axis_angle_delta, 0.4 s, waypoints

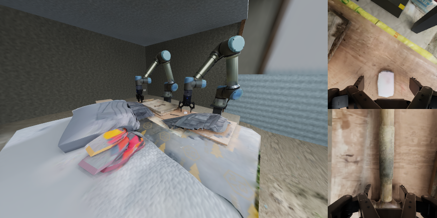R 519 -442 16, 0 0 -100, 5 100 0, 58. L 447 172 13, 0 0 -100, -44 90 0, 86. Camera 1248 538 358, -73 -59 -35, -63 78 1

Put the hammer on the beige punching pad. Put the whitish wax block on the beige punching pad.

right position: 0.0 0.0 0.0; gripper: 0.0
left position: -0.1 0.1 0.1; rotation: 0.13 0.05 0.99 0.4; gripper: 1.4
